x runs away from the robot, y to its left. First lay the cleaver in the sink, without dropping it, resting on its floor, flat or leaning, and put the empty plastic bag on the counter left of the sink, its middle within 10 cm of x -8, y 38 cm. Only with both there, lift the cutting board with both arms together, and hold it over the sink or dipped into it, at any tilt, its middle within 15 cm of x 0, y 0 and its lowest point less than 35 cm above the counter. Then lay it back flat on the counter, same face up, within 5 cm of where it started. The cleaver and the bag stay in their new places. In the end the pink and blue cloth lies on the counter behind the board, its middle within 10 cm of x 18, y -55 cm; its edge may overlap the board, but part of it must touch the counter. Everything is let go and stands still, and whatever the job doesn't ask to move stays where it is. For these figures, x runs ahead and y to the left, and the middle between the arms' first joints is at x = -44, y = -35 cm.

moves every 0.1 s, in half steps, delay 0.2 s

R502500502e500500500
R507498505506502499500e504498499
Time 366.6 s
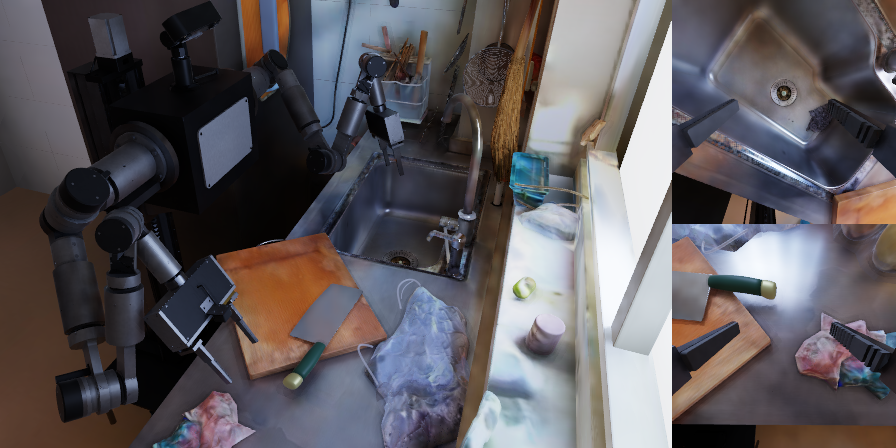C534 R460681408554582480466499406092e411676390 L546679588527595488530480407092e500663571

R511498508514506500500e503496495
R516500514520508501500e505492493
R519500517525510504500e507490491
R521500519529514506500e511486490
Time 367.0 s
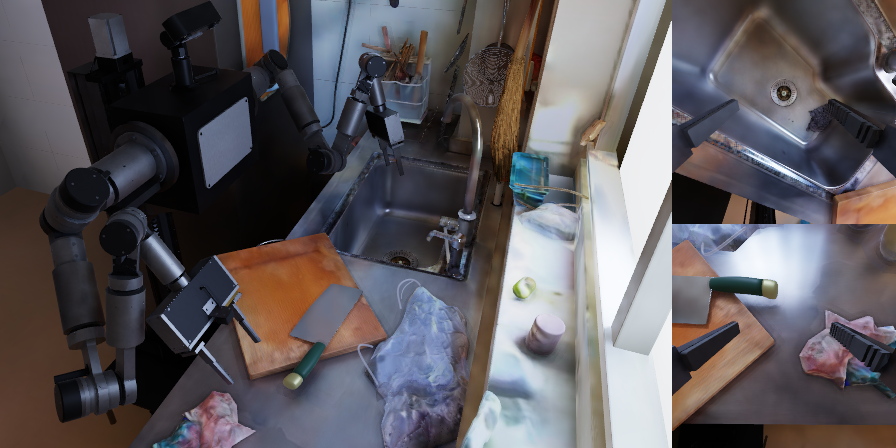C534 R461682409552584484463506407092e411675390 L546679588527595488530480407092e500663571

R526500523533518507500e508486489
R526500524538522511500e508484487
R526498524540526512500e508484487
R528498524542532514500e506484487
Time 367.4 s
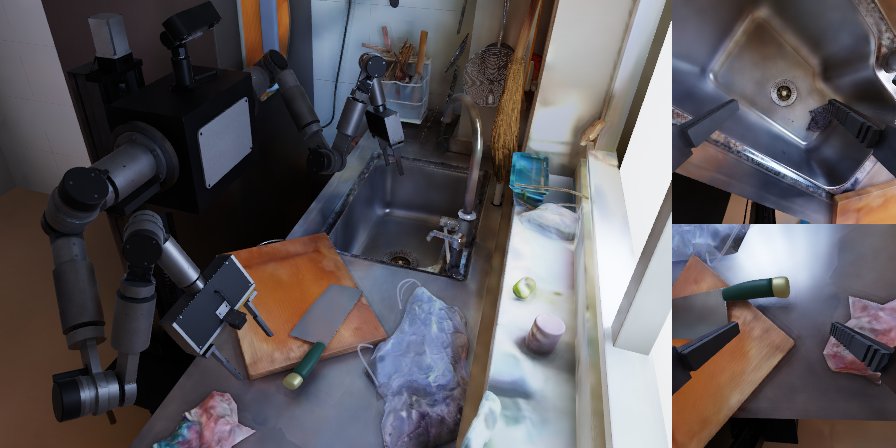C534 R466683413546589499450525417092e412673387 L546679588527595488531480407092e500663571

R530498524545536518500e506482485
R530496522545538520500e506482485
R531492520545540520500e506482485
R533490517544542522500e504482485
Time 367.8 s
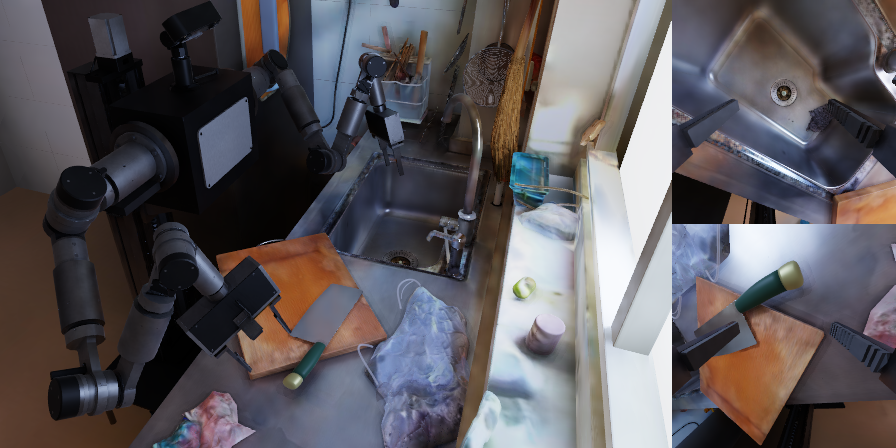C534 R472683418536591518427540445092e413669384 L546679588527596488531480407092e500663571

R534488511544544524500e506480485
R533488507542546526500e504482487
R535486503540544524500e504482487
R535486501536542523500e502484488
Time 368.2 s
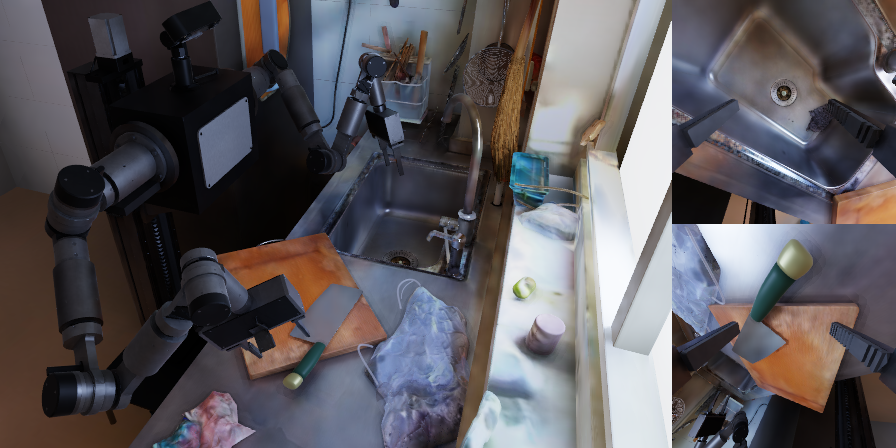C534 R479682421529588537407536488092e413666381 L546679588527596488531480407092e500663571

R532486497534540523500e502484490
R531486493529536520500e503486492
R529486492525532517500e503488493
R523486495520526513500e503490493
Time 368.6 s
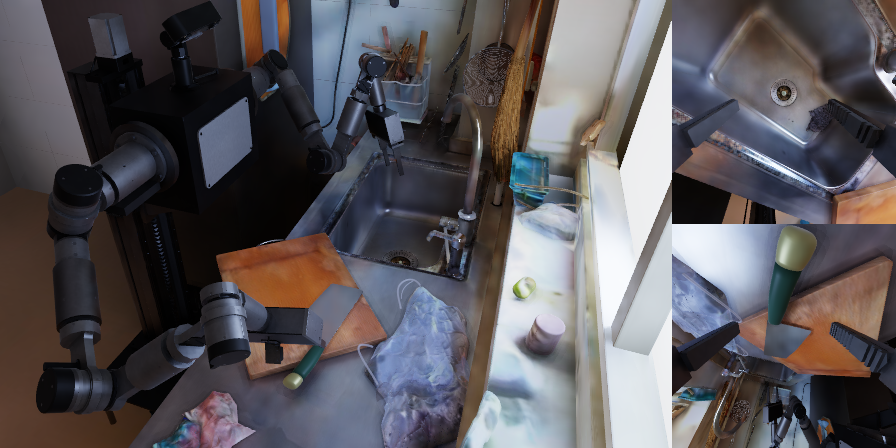C534 R486681420528582551405516526092e413663379 L546679588527596488531480407092e500663571

R516488498514518510500e503492495
R510490499507508505500e504494497
R505492503e504498499
R503492506
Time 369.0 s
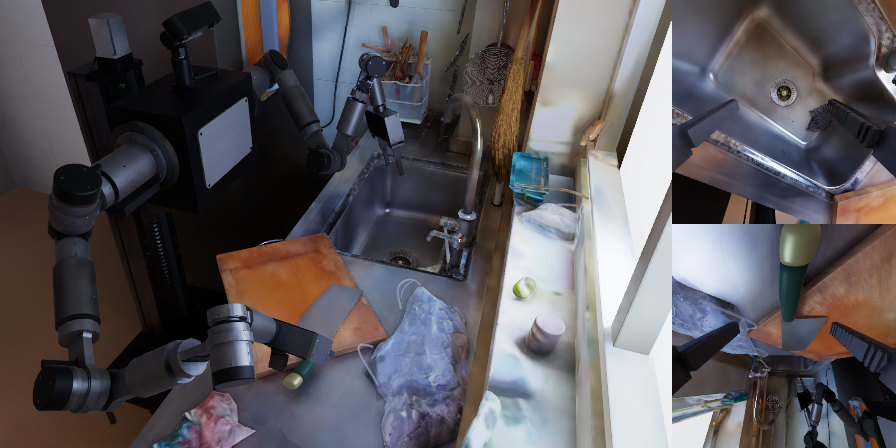C534 R490680418529578556410502544092e413661378 L546679588527596488531480407092e500663571

R501492506
R501494504
R501494504
R501492506
R501496504
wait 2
R512528527e502516512
R532584578502498502500e507546535
R528596591505496503500e506552542
R511548549e503528522
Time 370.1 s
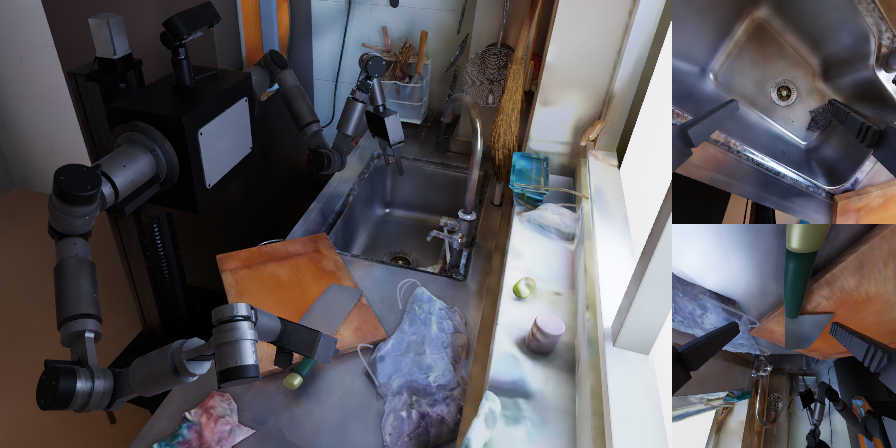C534 R493683422530577556411502545092e414662379 L546679588527596488531480407092e500663571

R501510510
hold
hold
hold
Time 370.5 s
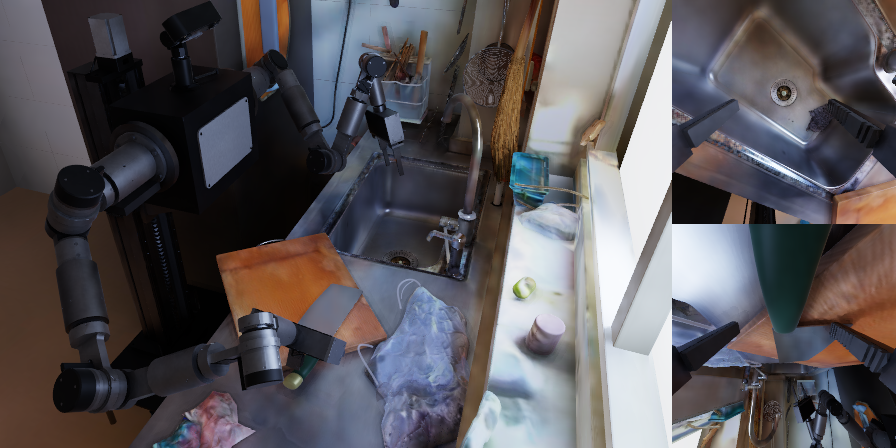C534 R495694431527577558410499543092e414668384 L546679588527596488531480407092e500663571

R502500500500500500460
R500500500500500500460
R500500500500500500460
R500500500500500500460
R500500502500500500460
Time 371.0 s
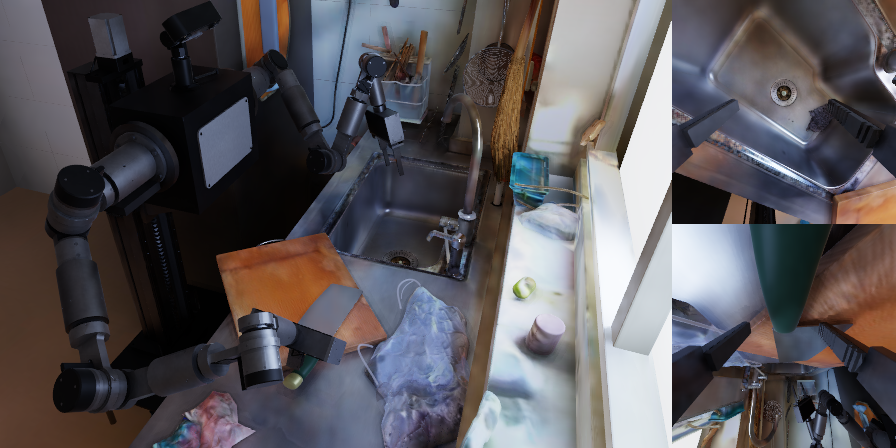C534 R495694431527577558410499543063e414668384 L546679588527596488531480407092e500663571

R500500500500500500460
R500500500500500500470
R500500500500500500476
R500500500500500500476
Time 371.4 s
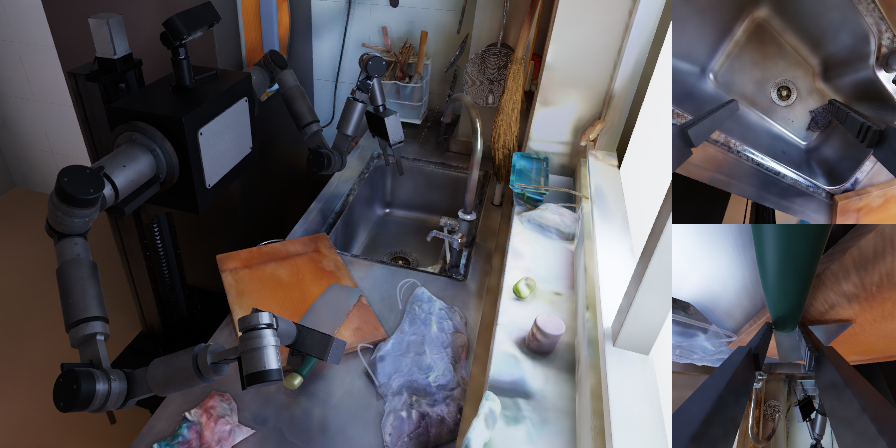C534 R495693431527577558410499544024e415668384 L546679588527596488531480407092e500663571

R500500500500500500476
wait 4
R503474550500492500490e530494510
R496432640502474500490e585478528
R488424653500468498490e594470533
R491460576498482498490e549480517
R498490514
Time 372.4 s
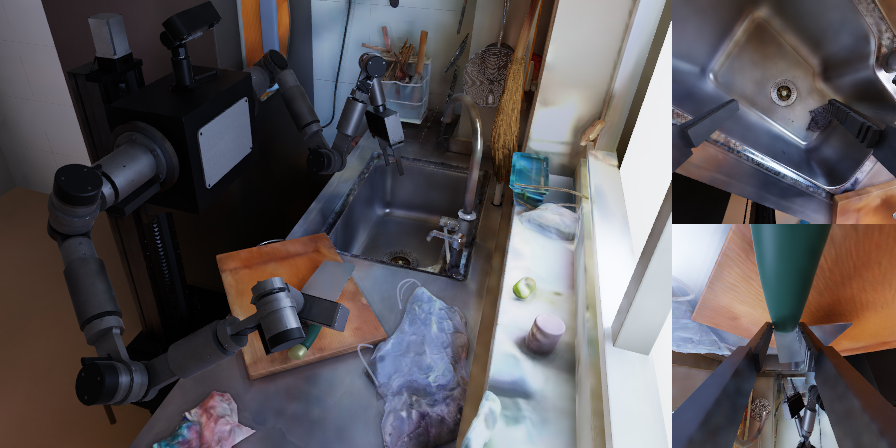C534 R494685448520577561406499533024e423666386 L546679588527596488531480407092e500663571

hold
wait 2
R499524551500494500490e511514521
R491568643500482500490e529540560
R482572662502478500490e533544570
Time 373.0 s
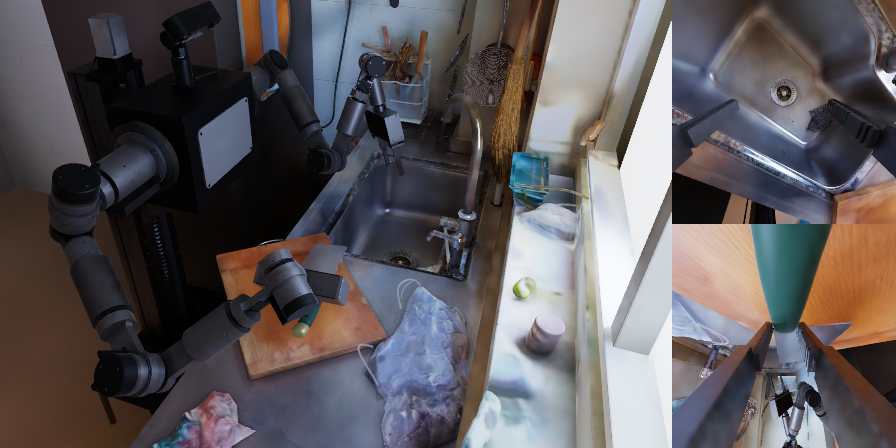C534 R494683456518577561404500528024e429665390 L546679588527596488531480407092e500663571

R486534585502488500490e516522538
R497508519
hold
hold
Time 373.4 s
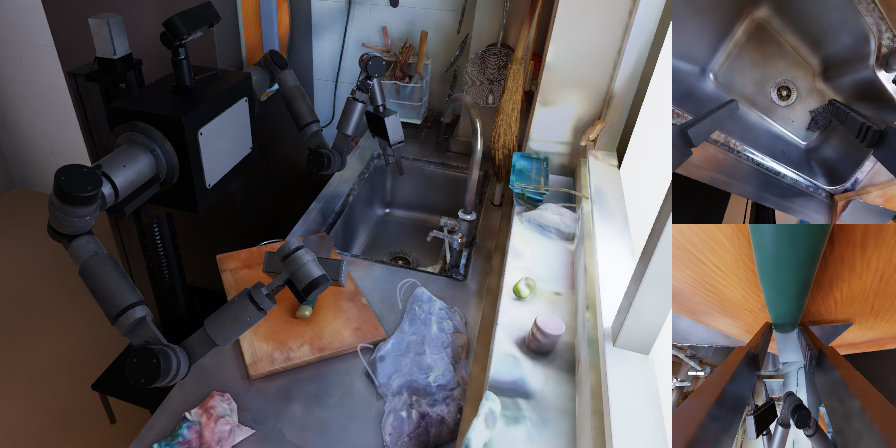C534 R491693479511576564402499518025e433671399 L546679588527596488531480407092e500663571

hold
R500500498500500500540
R500500500500500500540
R500500500500500500540
R500500500500500500527
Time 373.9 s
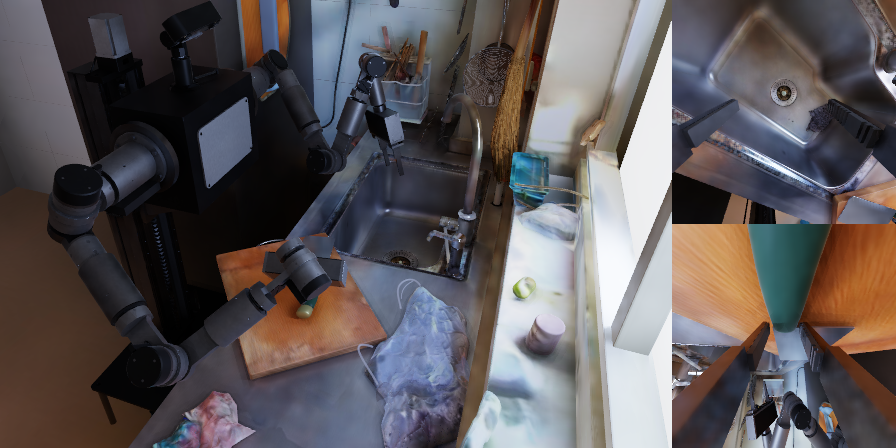C534 R491693479511576564402499518037e433671399 L546679588527596488531480407092e500663571

R500500500500500500514
hold
hold
hold
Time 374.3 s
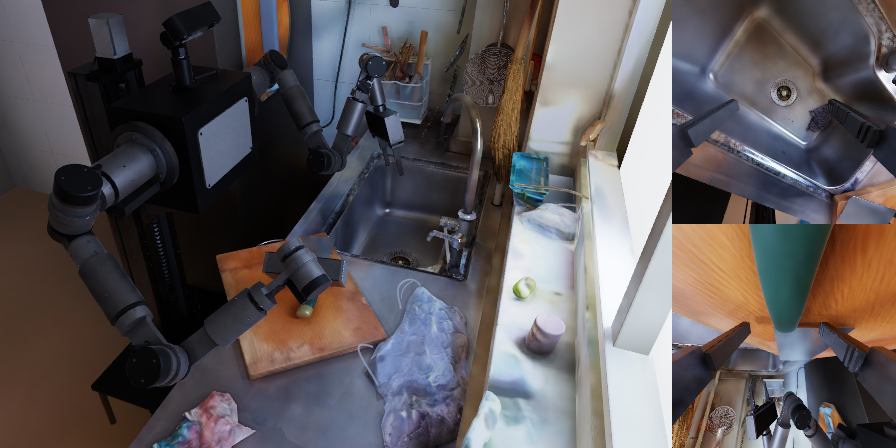C534 R491693479511576563402499518070e433670398 L546679588527596488531480407092e500663571

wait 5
R499476480e504486489
R492432445e506464469
R491424437e505460465
R495462466e501478482
R499492492
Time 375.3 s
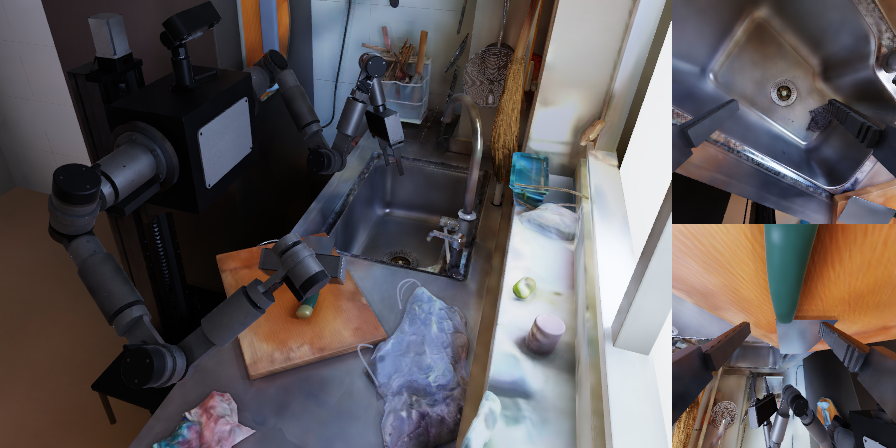C534 R490684471511576564402500518070e434667395 L546679588527596488531480407092e500663571

hold
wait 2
R496500503e496504501
R484500504507502503500e484514498
R468500505517504508500e465528497
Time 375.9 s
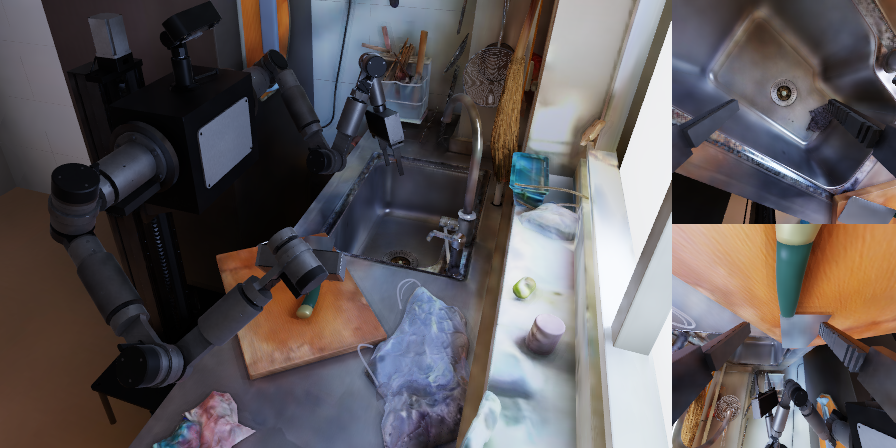C534 R490681469512576564402500518070e433665393 L546679588527596488531480407092e500663571

R454500503524506513500e447540498
R444498502529508516500e433548498
R433494498533510517500e419550500
R424490491535512517500e403550500
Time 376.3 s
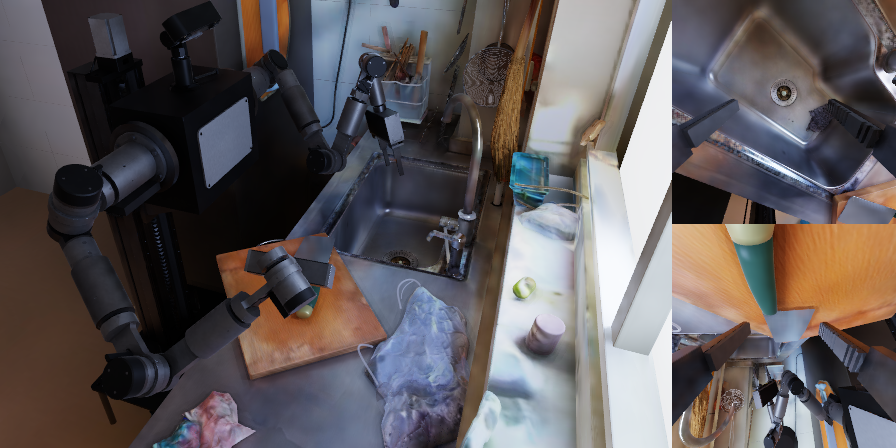C534 R483681470509568573403491520070e425671393 L546679588527596488531480407092e500663571

R419486486535512519500e391544500
R416480480535514521500e383536501
R415476474533516521500e375526504
R412474468531518520500e369514505
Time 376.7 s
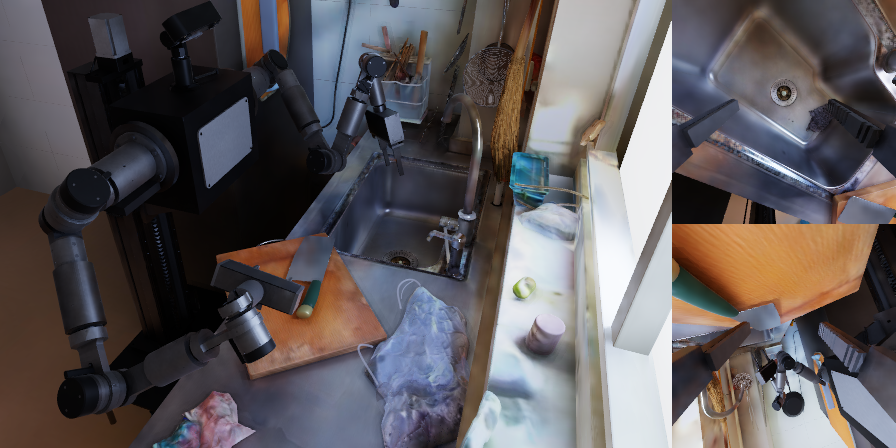C534 R466678468508548588407472524070e405680393 L546679588527596488531480407092e500663571

R412470466527516520500e369500503
R414468468523514521500e377486502
R421464469519514519500e385476503
R425464473517512518500e393466502
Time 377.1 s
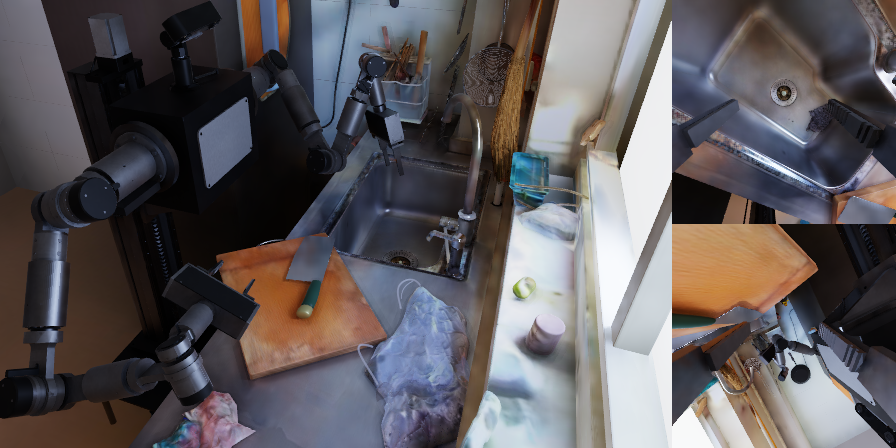C534 R448671461514529595416453526070e378682393 L546679588527596488531480407092e500663571

R432464478515510516500e407460500
R443464482510508515500e423458499
R452468487508504513500e439460497
R462474491506502511500e453464497
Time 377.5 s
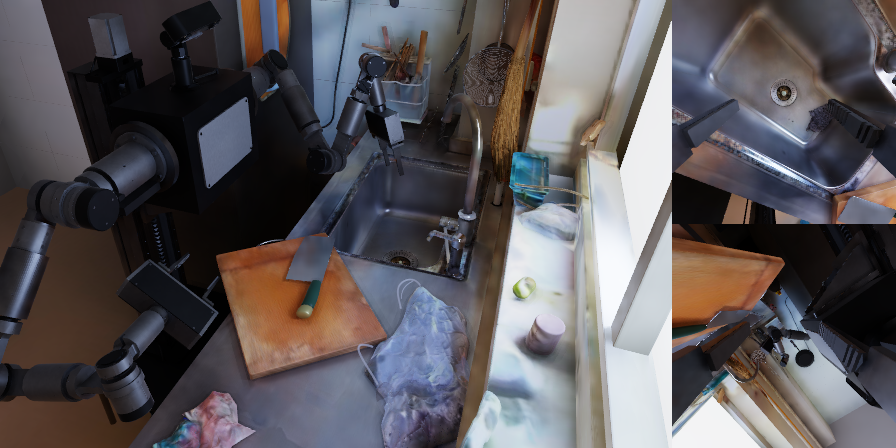C534 R433663456519519596424440527070e358676394 L546679588527596488531480407092e500663571

R473480494505502507500e465472499
R485488496e480484501
R494496499e492494501
hold
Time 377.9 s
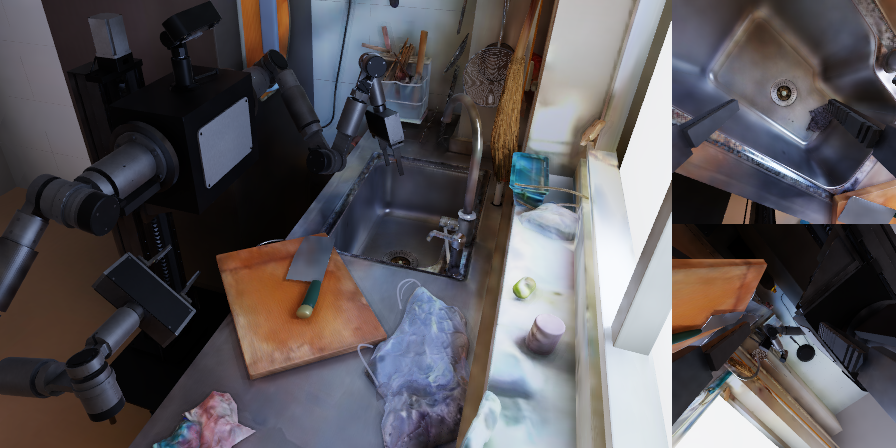C534 R426658454520516597429434526070e349669393 L546679588527596488531480407092e500663571

hold
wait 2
R507504505505504505500e493502507
R521516517520514513500e476508530
R537538531536526525500e452514562
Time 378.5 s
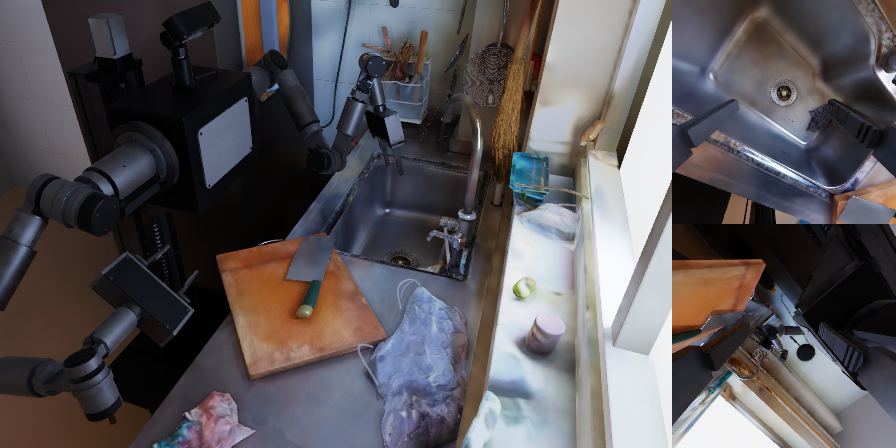C534 R426657454520516597430434526070e347669395 L546679588527596488531480407092e500663571

R547564544546538538500e432512589
R542590552547546548500e419498609
R527612557545548556500e413480620
R505622562539546559500e419462619
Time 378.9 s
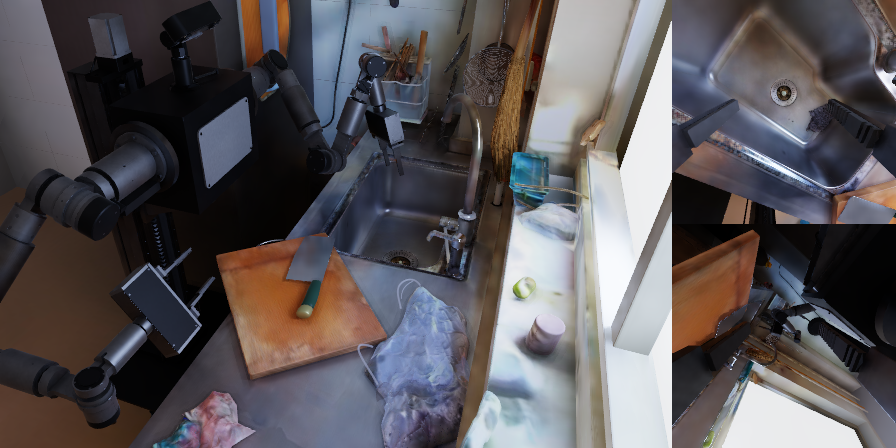C534 R434668461540497592451415519070e336670408 L546679588527596488531480407092e500663571

R485616565530542554500e429450608
R476594558521532543500e448450587
R480556539512518529500e471468553
R490520516506506511500e491488520
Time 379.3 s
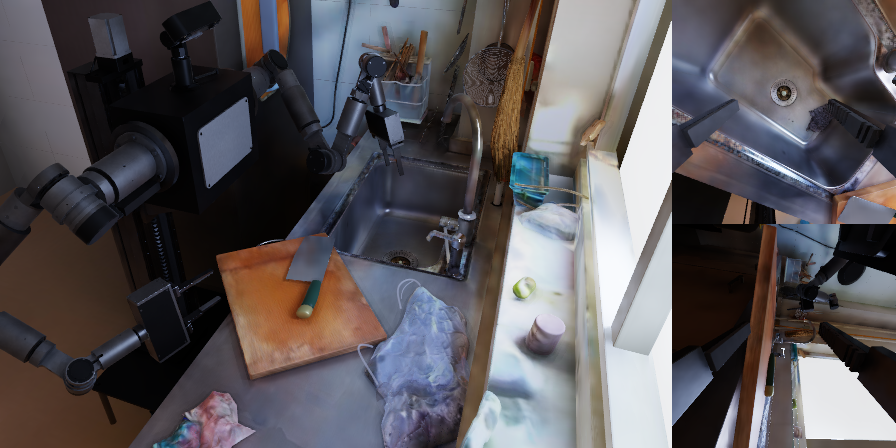C534 R434692474568498573492400504070e321663430 L546679588527596488531480407092e500663571

R498504502
hold
hold
hold
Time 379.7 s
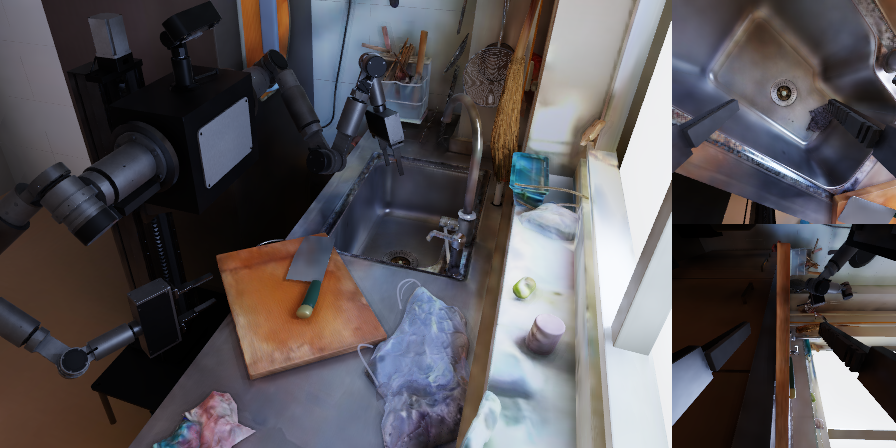C534 R432697478572501569502400500070e318659435 L546679588527596488531480407092e500663571

L505498495500504498500e500500500
L517488481503512493500e502498500
L535476461504524487500e504494497
L549466438505536481500e503492495
L556454415507546477500e505490495
L552446389508554473500e507488495
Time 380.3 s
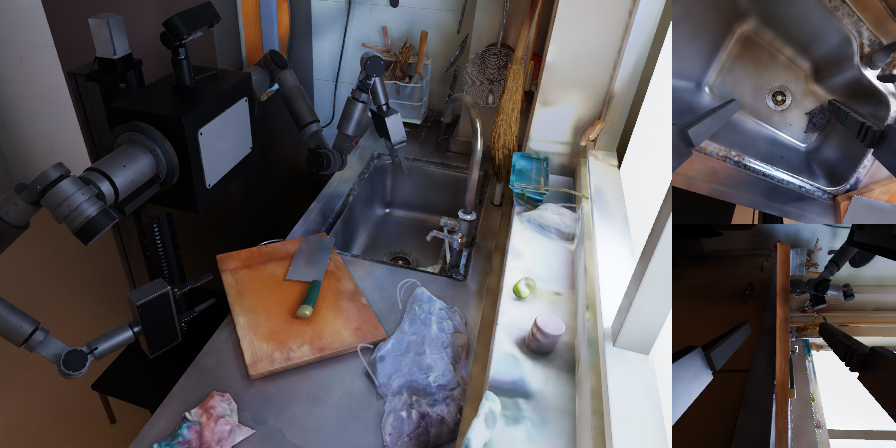C534 R432697478572501569502400500070e318659435 L551676582532594486517480404092e500662570

L542442362508562471500e507488493
L523444339508568473500e507484491
L498448324508572475500e507482491
L469456315509574476500e507482491
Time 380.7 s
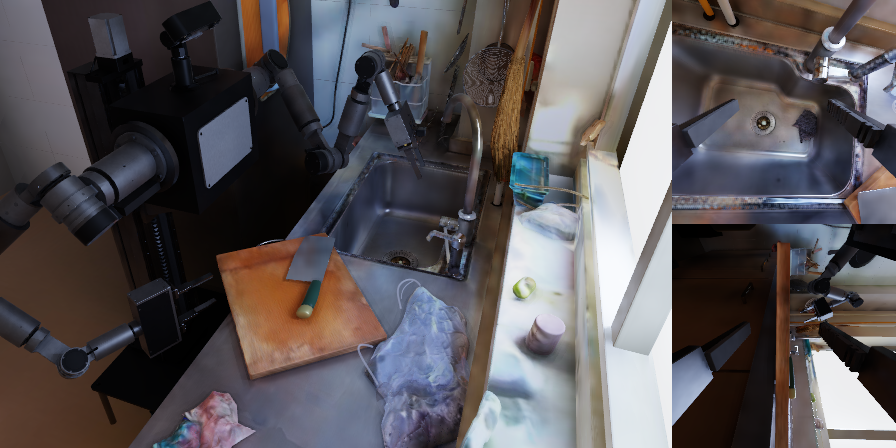C534 R432697478572501569502400500070e318659435 L561665556543587475471487405092e502660569

L438470313509576480500e506482489
L407490322510576486500e504482489
L383508337513574490500e504482489
L366524360514570496500e504482489
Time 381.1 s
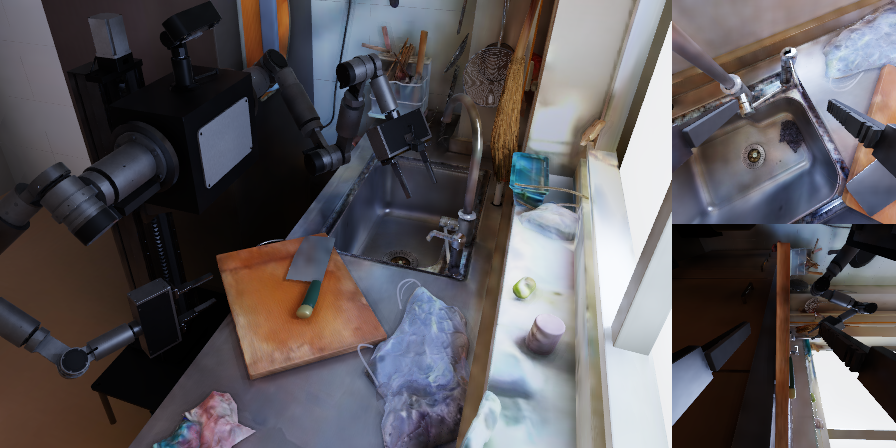C534 R432697478572501569502400500070e318659435 L552657517537583458424501435092e503656567

L356540390514564500500e502482488
L356550416517558504500e501484490
L364556441517550506500e501484490
L377554464517542508500e501486490
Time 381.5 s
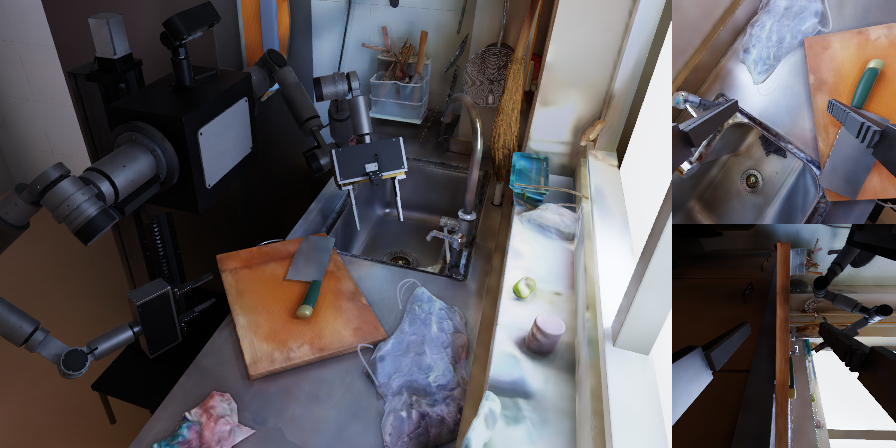C534 R432697478572501569502400500070e318659435 L523663490516587453402507481092e504653565

L396552481515534508500e499488492
L416544490513526506500e499492494
L441534497511518504500e499494494
L465518499507510503500e500496498
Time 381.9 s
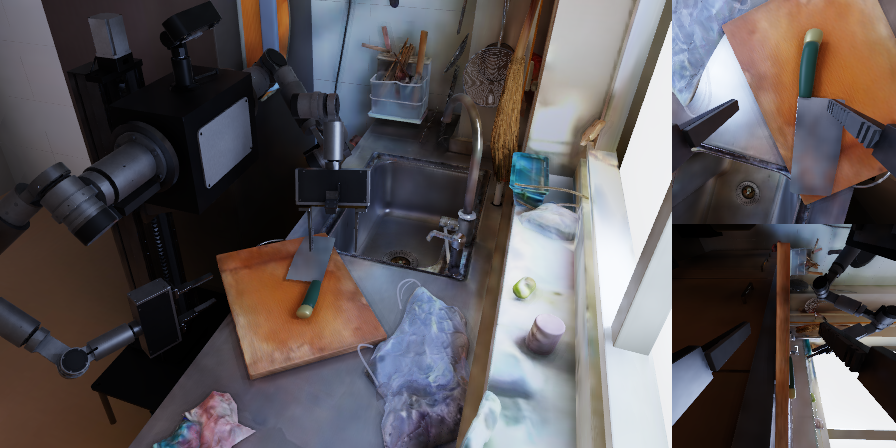C534 R432697478572501569502400500070e318659435 L499675483498592462401503511092e504650563

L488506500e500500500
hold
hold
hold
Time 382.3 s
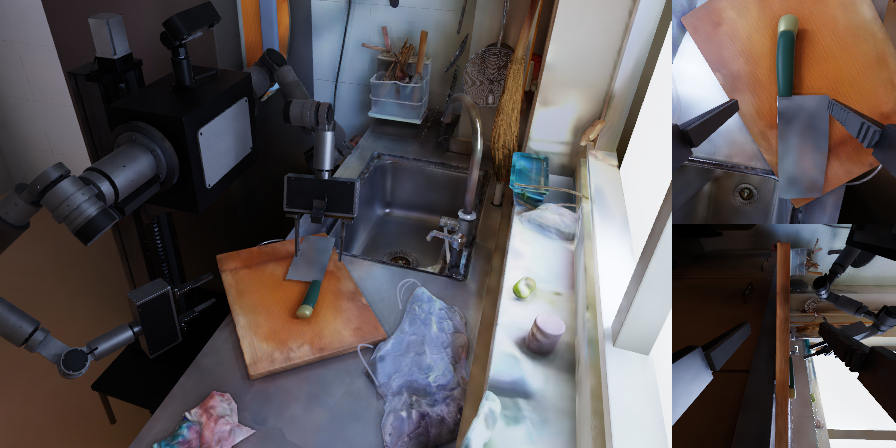C534 R432697478572501569502400500070e318659435 L492678482494594466401500517092e503649562

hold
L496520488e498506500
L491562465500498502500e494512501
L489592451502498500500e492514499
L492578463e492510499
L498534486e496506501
